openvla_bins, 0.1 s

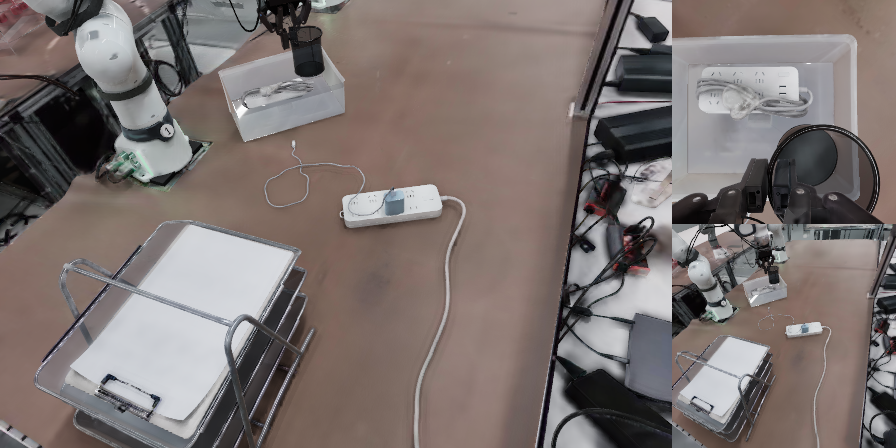R -118 -466 1125, 5 53 85, 94 -31 14, 4. Camera 732, -11 -66 -74

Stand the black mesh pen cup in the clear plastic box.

129 134 136 128 128 128 0
